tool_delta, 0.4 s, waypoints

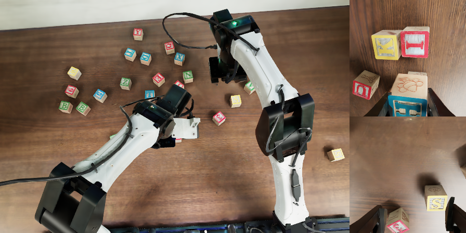R 126 804 405, 1 100 -1, 100 -1 8, 58. L -62 822 245, -2 98 20, 7 20 -98, 32. Camera 902, -3 94 34, 100 4 0

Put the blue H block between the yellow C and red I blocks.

R500500500500500500501 L502507538499500500468
